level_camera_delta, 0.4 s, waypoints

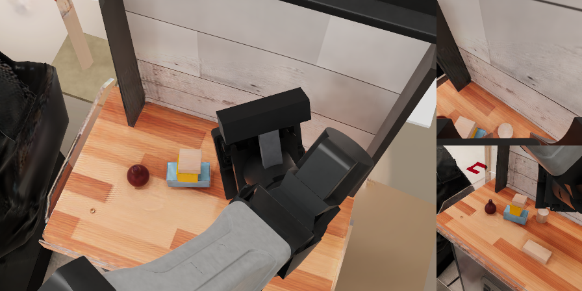R 41 695 284, -25 51 83, 95 -2 30, 50. Camera 788, 0 92 39, 100 0 0

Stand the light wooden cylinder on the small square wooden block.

R495530496499493503499
